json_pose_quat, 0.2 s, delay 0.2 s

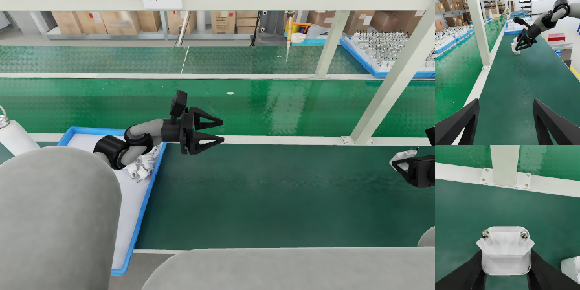R 433 -450 72, 79 8 -61, 12 -99 3, 35. L 455 56 180, 3 -100 -5, -99 -2 -12, 53. Base. Camera 64 59 539, 69 0 -72, -1 -100 -1
{"right": {"position": [0.433, -0.450, 0.072], "rotation": [0.014, -0.896, -0.058, -0.440], "gripper": 0.035}, "left": {"position": [0.455, 0.056, 0.180], "rotation": [0.449, 0.488, -0.535, 0.523], "gripper": 0.053}, "base": [0.000, 0.000, 0.000]}

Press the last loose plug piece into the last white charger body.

{"right": {"position": [0.429, -0.476, 0.033], "rotation": [0.001, -0.900, 0.006, -0.435], "gripper": 0.000}, "left": {"position": [0.454, 0.068, 0.183], "gripper": 0.054}}
